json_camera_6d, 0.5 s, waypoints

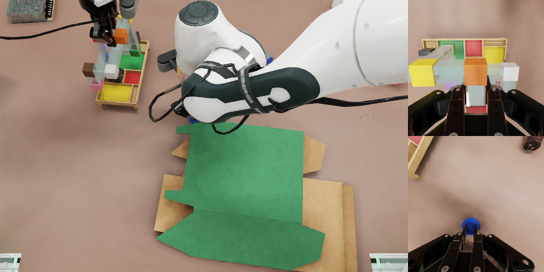R -20 -59 884, -3 43 90, 88 -42 23, 17. L -217 -231 778, -1 40 92, -10 91 -40, 24. Camera 834, 1 -40 -92
{"right": {"position": [-0.020, -0.059, 0.884], "rotation": [-0.483, -0.798, 0.361, 0.875, -0.425, 0.231], "gripper": 0.017}, "left": {"position": [-0.217, -0.231, 0.778], "rotation": [0.995, 0.096, -0.028, -0.100, 0.911, -0.401], "gripper": 0.024}}

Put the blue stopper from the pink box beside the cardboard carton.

{"right": {"position": [-0.017, -0.064, 0.885], "rotation": [-0.500, -0.795, 0.343, 0.866, -0.455, 0.206], "gripper": 0.000}, "left": {"position": [-0.216, -0.231, 0.778], "rotation": [0.995, 0.097, -0.030, -0.101, 0.912, -0.398], "gripper": 0.000}}
